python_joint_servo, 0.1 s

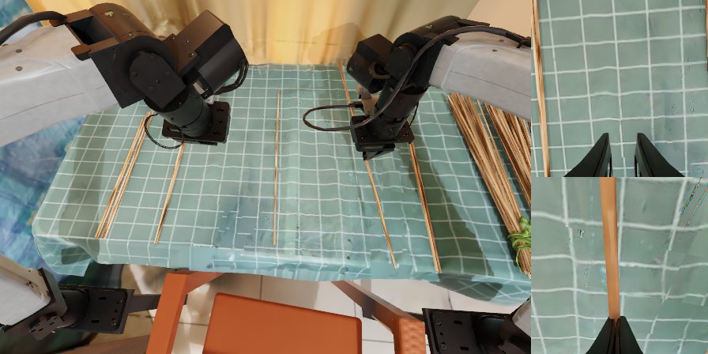R joints 32 121 105 -77 0 27, 334 -191 88, -5 -3 -100, 9 -100 2, 3. L joints -45 109 102 -69 -15 -40, 321 136 163, 34 1 -94, -6 -100 -3, 17. Camera 52 1 542, 43 5 -90, 6 -100 -3
right.servo_j([0.564, 2.113, 1.833, -1.347, -0.001, 0.471])
right.gripper.move(0.003)
left.servo_j([-0.791, 1.902, 1.779, -1.202, -0.254, -0.700])
left.gripper.move(0.017)

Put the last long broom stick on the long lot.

right.servo_j([0.397, 1.971, 1.600, -1.208, 0.003, 0.351])
right.gripper.move(0.000)
left.servo_j([-0.861, 2.143, 1.941, -1.224, -0.175, -0.842])
left.gripper.move(0.018)
